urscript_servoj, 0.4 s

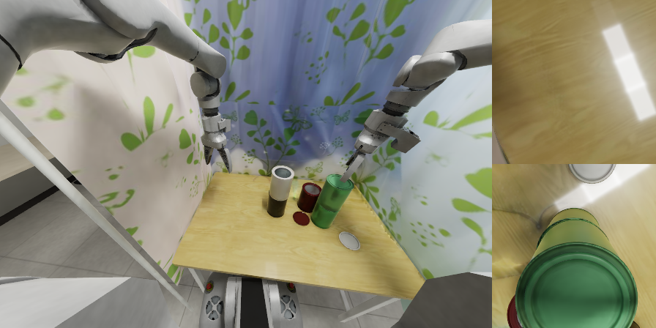R joints 82 -62 -156 -104 -123 56 -54, 331 -383 340, 9 11 -99, -78 63 0, 118. L joints -56 2 154 -59 -133 70 -22, 417 149 305, 0 0 -100, -50 -87 0, 119. Base. Camera -114 26 696, 81 -1 -58, -1 -100 0
servoj([1.4256, -1.0905, -2.7185, -1.8075, -2.1386, 0.9826, -0.9370]) # right
rq_move(4) # right
servoj([-0.9697, 0.0406, 2.6838, -1.0294, -2.3144, 1.2207, -0.3904]) # left
rq_move(2) # left
set_base([0.000, 0.000, 0.0000])

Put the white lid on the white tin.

servoj([1.4230, -1.1047, -2.7223, -1.8164, -2.1242, 1.0221, -0.8964]) # right
rq_move(49) # right
